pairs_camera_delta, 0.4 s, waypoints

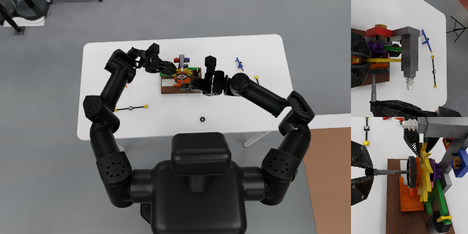R 40 -143 1228, -56 1 83, 82 16 55, 12. L 0 -237 1244, 82 16 55, 2 95 -31, 6. Camera 1250, -1 -30 -95

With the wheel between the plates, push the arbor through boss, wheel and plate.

R: position x=-1 y=-7 z=+2 rotation rx=+0.1 ry=+0.0 rz=+0.2 grip=-12 | L: position x=+0 y=+0 z=+0 grip=-6
